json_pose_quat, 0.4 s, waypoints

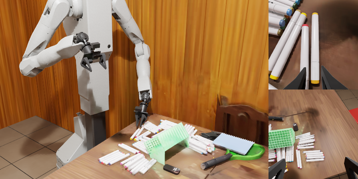R 439 -213 522, 78 1 -63, 0 -100 -2, 89. L 383 124 45, 35 -59 -72, -87 -50 -1, 23. Base. Head 8 66. Camera 1682 -940 920, -74 58 -34, 62 79 0
{"right": {"position": [0.439, -0.213, 0.522], "rotation": [0.007, -0.902, 0.005, -0.431], "gripper": 0.089}, "left": {"position": [0.383, 0.124, 0.045], "rotation": [0.183, 0.804, -0.465, 0.323], "gripper": 0.023}, "base": [0.000, 0.000, 0.000], "head": [0.143, 1.159]}

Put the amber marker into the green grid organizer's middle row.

{"right": {"rotation": [0.008, -0.901, 0.012, -0.434]}, "left": {"position": [0.378, 0.118, 0.031], "rotation": [0.186, 0.802, -0.464, 0.326]}}
